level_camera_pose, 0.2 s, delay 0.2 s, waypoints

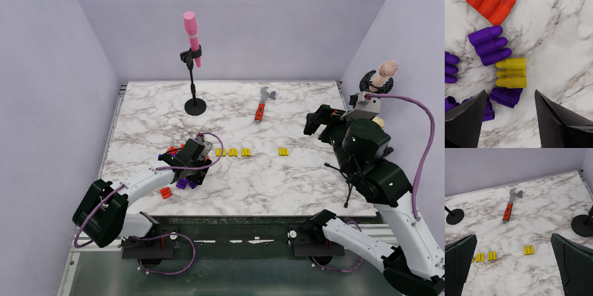R 291 544 420, 3 15 99, 98 18 -6, 87. L -101 894 399, 24 87 43, 88 -1 -47, 53. Camera 947, 0 86 51, 100 0 0
R573636355503515599598518494087 L475724350524587543588499453053

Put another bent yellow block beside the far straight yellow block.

L475729351523587544589500454054
